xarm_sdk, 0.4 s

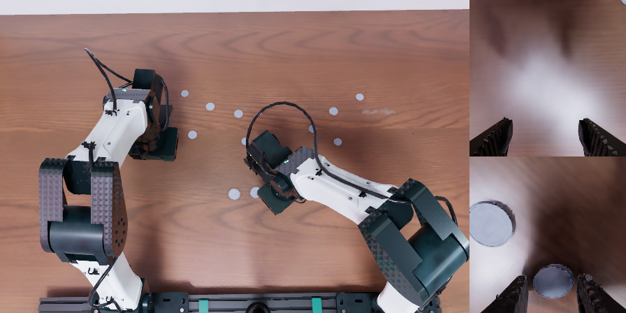R 249 -43 14, 6 6 -100, 65 -76 -1, 35. L 336 229 54, -2 0 -100, -7 -100 0, 38. Camera 30 25 906, 33 4 -94, 0 -100 -4
right.set_servo_cartesian([249.4, -43.5, 13.5, -179.7, -5.0, 40.2])
right.set_gripper_position(309)
left.set_servo_cartesian([335.6, 228.7, 54.3, -180.0, 1.3, -4.0])
left.set_gripper_position(339)

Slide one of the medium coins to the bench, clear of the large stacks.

right.set_servo_cartesian([278.0, -47.1, 53.8, -180.1, -7.9, 40.5])
right.set_gripper_position(304)
left.set_servo_cartesian([335.5, 228.7, 54.3, -180.0, 1.4, -3.9])
left.set_gripper_position(348)
